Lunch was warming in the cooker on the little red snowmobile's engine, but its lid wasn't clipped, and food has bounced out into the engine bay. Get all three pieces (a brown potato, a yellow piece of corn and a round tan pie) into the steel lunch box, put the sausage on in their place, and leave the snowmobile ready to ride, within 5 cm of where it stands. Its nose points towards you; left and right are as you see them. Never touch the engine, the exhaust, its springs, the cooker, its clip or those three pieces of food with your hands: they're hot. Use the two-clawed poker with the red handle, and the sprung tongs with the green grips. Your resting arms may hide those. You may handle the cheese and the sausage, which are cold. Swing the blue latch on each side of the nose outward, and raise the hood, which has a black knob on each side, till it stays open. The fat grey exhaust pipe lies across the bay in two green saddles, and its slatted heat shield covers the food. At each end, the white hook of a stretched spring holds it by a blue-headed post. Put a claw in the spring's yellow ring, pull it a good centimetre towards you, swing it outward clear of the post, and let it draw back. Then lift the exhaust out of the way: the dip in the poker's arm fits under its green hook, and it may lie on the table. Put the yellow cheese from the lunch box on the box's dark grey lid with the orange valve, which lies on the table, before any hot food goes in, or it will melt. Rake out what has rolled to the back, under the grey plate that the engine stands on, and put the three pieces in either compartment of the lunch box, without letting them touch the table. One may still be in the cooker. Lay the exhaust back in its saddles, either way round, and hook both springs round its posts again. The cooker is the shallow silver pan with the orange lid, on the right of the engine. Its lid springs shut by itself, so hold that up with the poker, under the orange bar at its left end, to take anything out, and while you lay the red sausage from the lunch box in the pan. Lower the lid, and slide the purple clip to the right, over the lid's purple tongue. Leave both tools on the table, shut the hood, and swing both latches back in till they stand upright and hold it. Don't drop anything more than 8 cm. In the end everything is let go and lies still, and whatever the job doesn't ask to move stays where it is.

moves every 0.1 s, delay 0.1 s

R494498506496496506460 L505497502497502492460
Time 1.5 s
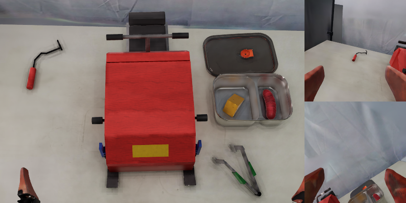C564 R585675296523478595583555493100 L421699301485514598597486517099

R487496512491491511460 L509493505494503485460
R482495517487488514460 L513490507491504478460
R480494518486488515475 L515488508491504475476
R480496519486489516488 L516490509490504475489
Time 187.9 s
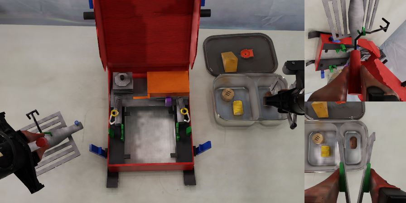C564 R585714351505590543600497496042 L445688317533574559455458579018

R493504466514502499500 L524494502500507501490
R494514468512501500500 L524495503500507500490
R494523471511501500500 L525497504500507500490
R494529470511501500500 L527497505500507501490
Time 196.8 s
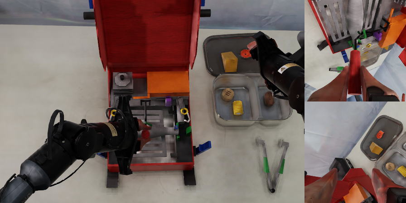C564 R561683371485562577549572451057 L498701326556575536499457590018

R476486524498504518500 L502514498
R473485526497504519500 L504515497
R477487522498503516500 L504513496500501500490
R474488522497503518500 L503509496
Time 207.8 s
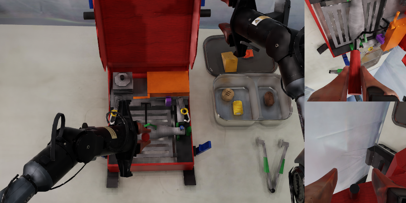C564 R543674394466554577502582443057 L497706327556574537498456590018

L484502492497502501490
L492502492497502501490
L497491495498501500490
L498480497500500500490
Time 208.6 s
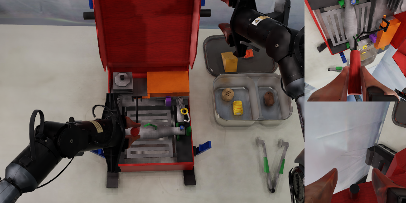C564 R543674394466554577502582443057 L492698327557573538498455589018

L499500496498500500490
L501502496
L501502496
L501502496
L500502497
L500502497
L500502497
L500502497
L500502497
L500502497
L500502497
L500502497
L500502497
L500502497
L500502497
L514491497496504501490
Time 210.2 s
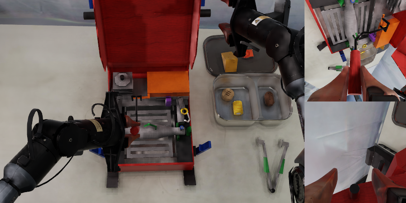C564 R543674394466554577502582443057 L492697327557573538498456590018

L528481496493509502490
L540484496492513502490
L540494496492513502490
L535503495492512502490
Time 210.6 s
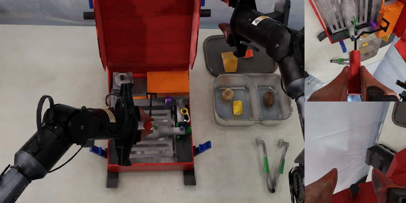C564 R543674394466554577502582443057 L501691327560575530505460591018

L528510497494509501490
L523513497495507501490
L518514498497505501490
L515511499498505500490
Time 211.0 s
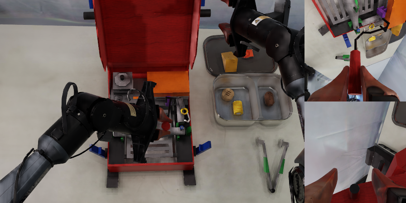C564 R543674394466554577502582443057 L510693327561577520513465593018

L511508499498504500490
L510506500499503500490
L509506500
L509506499499503500490
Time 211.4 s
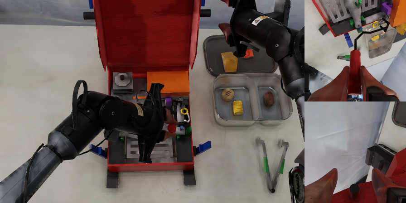C564 R543674394466554577502582443057 L513696327561577517516467593018

L509506500499503500490
L508504500
L506503499
L502501499499500499490
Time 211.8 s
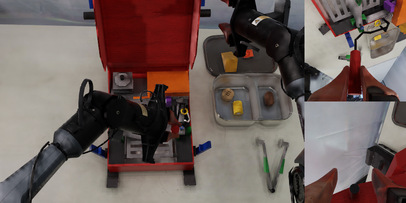C564 R543674394466554577502582443057 L515698327561577515518467593018

L500500500498499499490
hold
hold
hold
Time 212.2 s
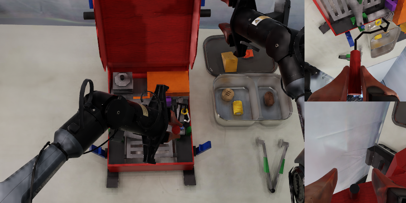C564 R543674394466554577502582443057 L515697327562577515518468593018

hold
L500506498499501501490
L500511497499502502490
L500510498
L499509498
L500513498
L500520498
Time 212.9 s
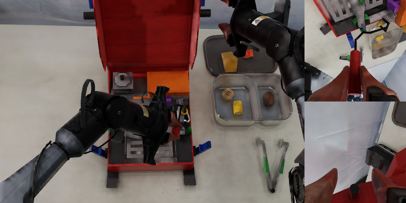C564 R543674394466554577502582443057 L515699326561578514519469593018

L500517499
L500513499
L500509498
L500506498
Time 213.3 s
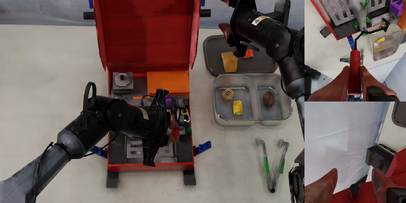C564 R543674394466554577502582443057 L515703327561578514519469593018

L501504490500500500490
L502504482500499499490
L504503476501499500490
L507502470
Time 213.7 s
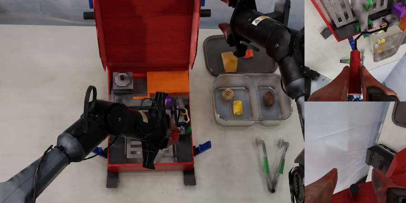C564 R543674394466554577502582443057 L515704325561577516517468593018

L510501466
L511501463
L509500468498503501490
L506499475498504501490
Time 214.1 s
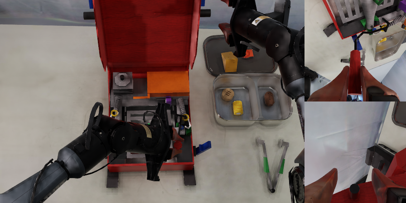C564 R543674394466554577502582443057 L517705320561577520514465593018

L497499479497504501490
L488500481496504501490
L483500482496504501490
L481500483496504500490
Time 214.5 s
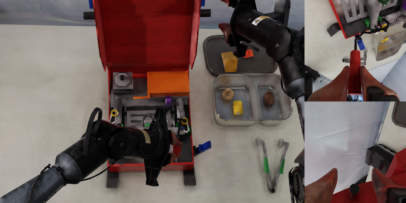C564 R543674394466554577502582443057 L515705318561577520514465593018

L487501483496504500490
L492501483496504501490
L497501490496503501490
L500500496496502501490
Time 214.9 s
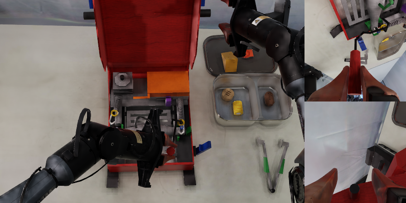C564 R543674394466554577502582443057 L512704317562576519516465592018

L500500499496502501490
L501501501496502502490
L500501503497503502490
L498501505498503503490
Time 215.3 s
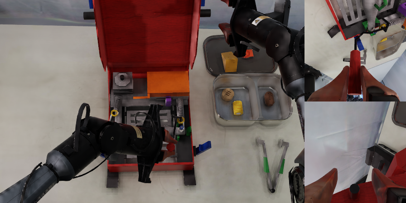C564 R543674394466554577502582443057 L512703320562576518516465592018

L498500506498503503490
L498499508499502502490
L498500505
L498501503
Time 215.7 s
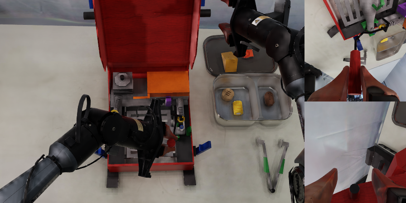C564 R543674394466554577502582443057 L512703321561577515517468593018

L498502500
L498502500
L498491499
L498480498500500501490
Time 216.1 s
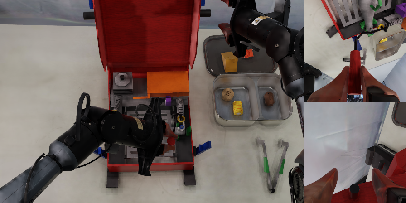C564 R543674394466554577502582443057 L512702322562577515518468593018

L497476499
L496477498
L496484498
L496490498
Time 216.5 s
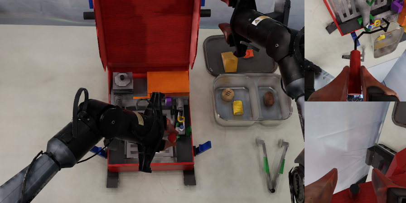C564 R543674394466554577502582443057 L513697322561578515517469593018

L499496498
L502499498500500499490
L502498498
L501498498
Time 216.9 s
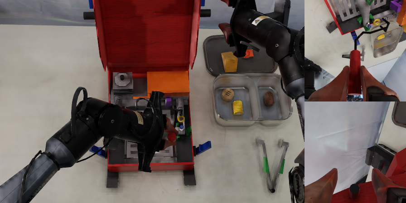C564 R543674394466554577502582443057 L513696322561578515517469594018

L501499498
L500499498
L500499499
hold
L500499499
L500499499
L500499499
hold
L500498499
L501498499
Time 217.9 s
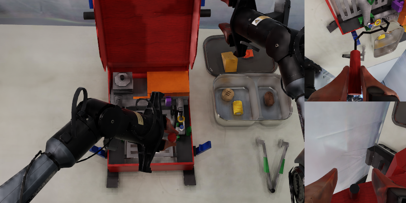C564 R543674394466554577502582443057 L513696322561578514517469594018

L501498499
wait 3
L486492501500497501490
L472487502500494501490
L462483502500491501490
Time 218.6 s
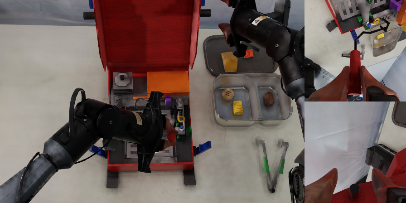C564 R543674394466554577502582443057 L511694322562577516515468594018

L466488501499492502490
L464498501498492502490
L460505501498492502490
L455509502498491502490
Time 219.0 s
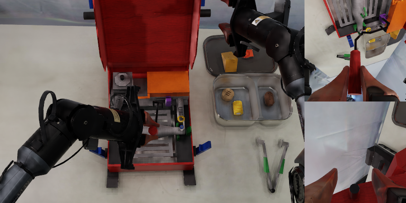C564 R543674394466554577502582443057 L501690323560576523506467594018

L467507501499494502490
L474510500499495501490
L478512500499495501490
L480513501499495500490
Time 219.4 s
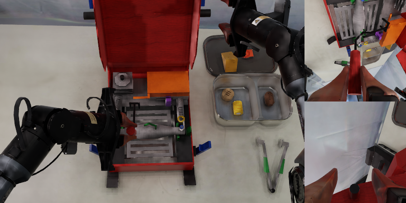C564 R543674394466554577502582443057 L490692324557578527499468595018

L483511503500495500490
L486509503500496500490
L490506503
L491505503
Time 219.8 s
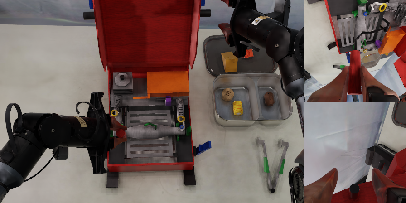C564 R543674394466554577502582443057 L484696324555578529494469595018

L492505502501498500490
L491505502
L491505502500497500490
L494503502
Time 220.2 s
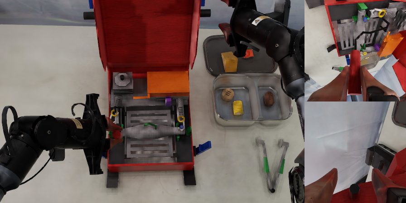C564 R543674394466554577502582443057 L482698324555578531493468594018

L496502502
L499500502
L501500503499499499490
L501500502
L500500502
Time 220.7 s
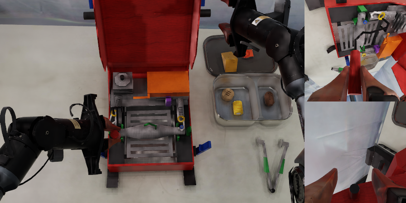C564 R543674394466554577502582443057 L481698324555578531492468594018

L500500503
L500500503
L500500502
L500500503
L500500503
L500500502
L499500502
L500500503
L500500503
L500500503
L500500502
L498504503
L496508503499500501490
L497508503
L498508501
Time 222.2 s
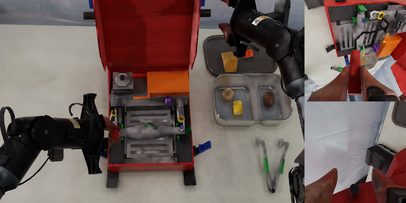C564 R543674394466554577502582443057 L481698325555577531491468594018

L500515500
L502522498499501501490
L502520499
L502513500
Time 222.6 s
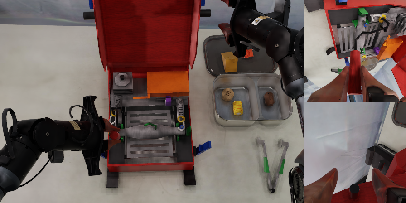C564 R543674394466554577502582443057 L481701325555577532491468594018

L501508500
L501506499
L501507492
L501509486499500502490
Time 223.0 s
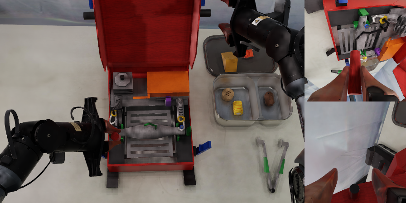C564 R543674394466554577502582443057 L481702325555577532492468594018

L499508478
L495506471
L493506466
L492507464496501501490
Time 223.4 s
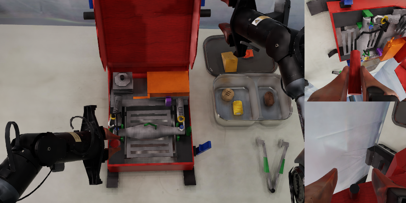C564 R543674394466554577502582443057 L481703320554576535491464593018

L494508472495500501490
L496509480494500501490
L505509488494501501490
L513505495496501501490
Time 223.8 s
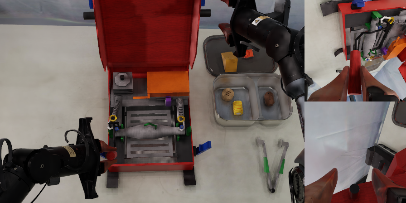C564 R543674394466554577502582443057 L479703314555576535491464593018

L518505496496501501490
L521505498496500501490
L514505497496500501490
L509505495496501501490
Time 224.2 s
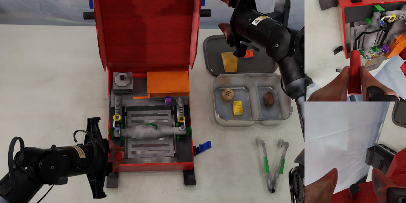C564 R543674394466554577502582443057 L484703315554576535491464593018

L504505496495502500490
L501505499495502500490
L500505502495502500490
L499504504496502501490
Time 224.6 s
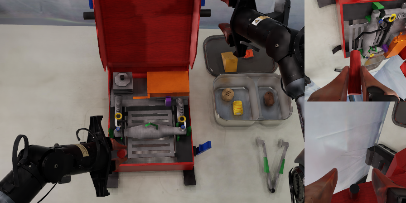C564 R543674394466554577502582443057 L485703316555576535490464593018

L499502505496502501490
L498501506496502501490
L497499507496502501490
L496499508497501501490
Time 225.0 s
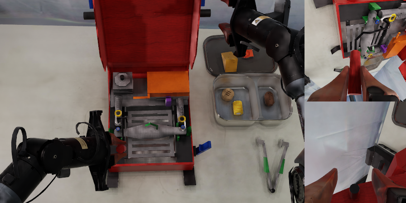C564 R543674394466554577502582443057 L484703318555577533491466594018

L497500505497501501490
L498502502
L499503500497501501490
L500504499
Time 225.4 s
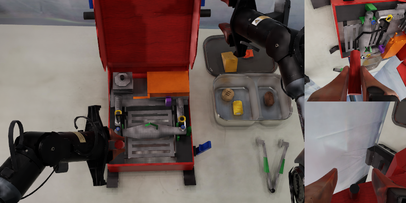C564 R543674394466554577502582443057 L483702320555577532491467594018

L497492499
L494480498499500501490
L492481497
L489486496500501501490
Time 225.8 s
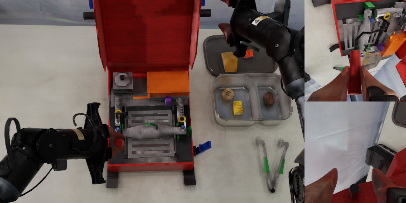C564 R543674394466554577502582443057 L483698320555577532491467594018

L488493497
L489495497
L490495497
L492495497
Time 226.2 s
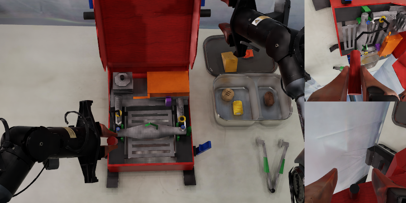C564 R543674394466554577502582443057 L479696320555577532491467594018

L494496497
L497497497
L500499498498500500490
L501502499
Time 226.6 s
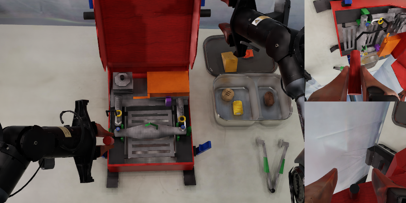C564 R543674394466554577502582443057 L478695320555577532491467594018

hold
L500502499
hold
L501502499
L501502499
L500502499
L500502499
hold
L501502499
L501502499
L500502499
L500501499
L500502499
L507503504
L514504510
L516506515
L515508519499500502490
L511513513499501502490
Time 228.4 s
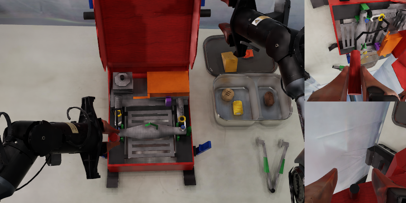C564 R543674394466554577502582443057 L482696322555577531491468594018

L508517507
L505514503
L503511501
L501508500
